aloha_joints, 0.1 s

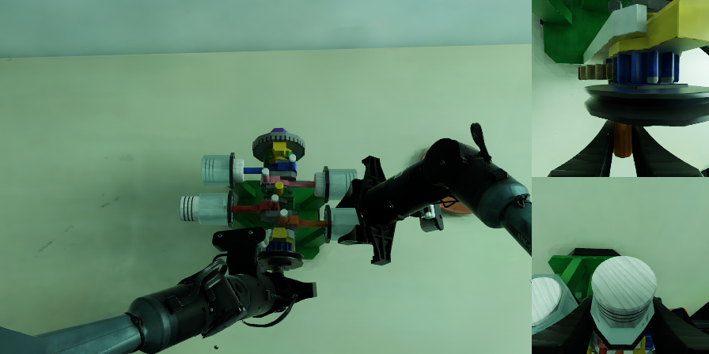R joints 17 101 -61 36 54 86, 295 -113 119, 1 49 -87, -100 2 0, 48. L joints -57 96 -47 4 21 -61, 199 3 87, 26 -35 -90, -4 -94 35, 18. Camera 18 12 855, 44 0 -90, -2 -100 -1
[-0.991, 1.672, -0.813, 0.075, 0.364, -1.070, 0.18, 0.291, 1.761, -1.056, 0.626, 0.935, 1.497, 0.48]

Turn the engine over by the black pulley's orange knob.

[-0.956, 1.637, -0.785, 0.027, 0.385, -1.014, 0.00, 0.291, 1.761, -1.056, 0.626, 0.935, 1.497, 0.06]
